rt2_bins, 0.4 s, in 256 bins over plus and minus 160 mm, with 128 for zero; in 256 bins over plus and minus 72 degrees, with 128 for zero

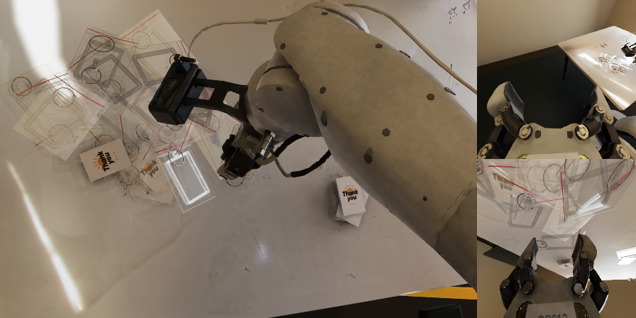R 439 -252 42, -8 -5 -100, 87 -50 -5, 70. L 355 434 306, 88 -40 -26, -41 -91 1, 126. Camera 298 2 708, 18 -35 -92, -6 -94 35

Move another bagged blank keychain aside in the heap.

0 137 124 115 117 130 106 89 128 128 128 128 128 128 0
